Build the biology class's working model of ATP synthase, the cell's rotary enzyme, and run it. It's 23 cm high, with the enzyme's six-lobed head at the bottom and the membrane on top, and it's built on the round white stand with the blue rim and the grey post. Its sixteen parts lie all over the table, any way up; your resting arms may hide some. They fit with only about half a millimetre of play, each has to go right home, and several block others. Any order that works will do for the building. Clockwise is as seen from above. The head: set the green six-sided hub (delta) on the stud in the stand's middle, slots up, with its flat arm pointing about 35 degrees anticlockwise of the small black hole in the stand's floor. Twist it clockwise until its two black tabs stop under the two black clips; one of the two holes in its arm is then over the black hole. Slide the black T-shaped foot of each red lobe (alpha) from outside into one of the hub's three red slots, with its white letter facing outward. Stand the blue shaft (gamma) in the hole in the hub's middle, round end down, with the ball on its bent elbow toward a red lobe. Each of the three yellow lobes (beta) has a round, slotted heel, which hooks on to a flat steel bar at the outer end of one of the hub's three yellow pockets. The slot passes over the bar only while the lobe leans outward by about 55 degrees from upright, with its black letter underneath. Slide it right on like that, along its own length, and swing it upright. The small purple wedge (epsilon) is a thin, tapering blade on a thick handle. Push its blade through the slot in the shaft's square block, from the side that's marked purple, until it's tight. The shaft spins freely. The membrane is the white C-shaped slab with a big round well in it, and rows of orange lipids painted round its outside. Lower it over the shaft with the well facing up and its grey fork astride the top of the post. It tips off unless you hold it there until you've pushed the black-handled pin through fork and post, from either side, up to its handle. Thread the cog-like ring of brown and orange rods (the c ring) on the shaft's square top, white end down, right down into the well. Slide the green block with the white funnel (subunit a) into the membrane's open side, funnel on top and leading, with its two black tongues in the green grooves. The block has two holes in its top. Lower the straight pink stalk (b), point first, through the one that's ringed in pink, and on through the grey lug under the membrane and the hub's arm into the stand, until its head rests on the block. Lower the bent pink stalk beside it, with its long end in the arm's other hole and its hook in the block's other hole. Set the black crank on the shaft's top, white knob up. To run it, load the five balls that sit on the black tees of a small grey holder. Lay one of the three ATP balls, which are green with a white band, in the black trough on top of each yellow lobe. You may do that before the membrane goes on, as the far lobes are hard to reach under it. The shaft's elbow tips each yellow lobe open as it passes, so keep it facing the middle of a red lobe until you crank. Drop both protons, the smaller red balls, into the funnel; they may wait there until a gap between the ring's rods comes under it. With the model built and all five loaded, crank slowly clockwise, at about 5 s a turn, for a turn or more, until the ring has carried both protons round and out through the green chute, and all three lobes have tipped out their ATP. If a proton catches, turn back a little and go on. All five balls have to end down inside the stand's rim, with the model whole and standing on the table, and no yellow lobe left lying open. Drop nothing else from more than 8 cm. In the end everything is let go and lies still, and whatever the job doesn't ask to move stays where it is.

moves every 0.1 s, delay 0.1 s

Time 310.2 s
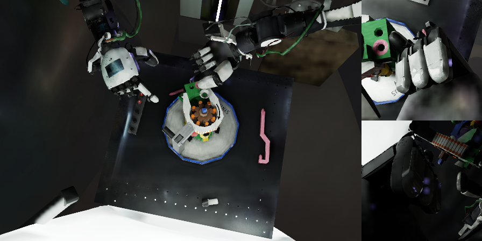C575 R483751342581557491495522597090 L512751343457532415461578549036

L503499492
L503499492
L503500492
L503500492
L503500493
